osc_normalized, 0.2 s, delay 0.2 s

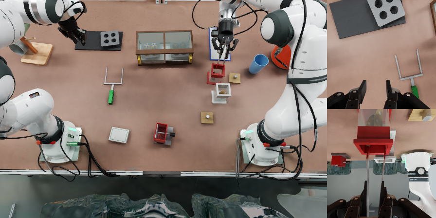R 381 -326 199, -95 7 -32, -8 -100 -1, 33. L 427 416 241, 0 0 -100, -25 -97 0, 41. Camera -234 -27 1034, 36 1 -93, 1 -100 -1

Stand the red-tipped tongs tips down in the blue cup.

[0.032, -0.173, 0.014, 0.020, -0.067, 0.105, 0.27, 0.000, 0.000, 0.000, 0.000, 0.000, 0.000, 0.10]
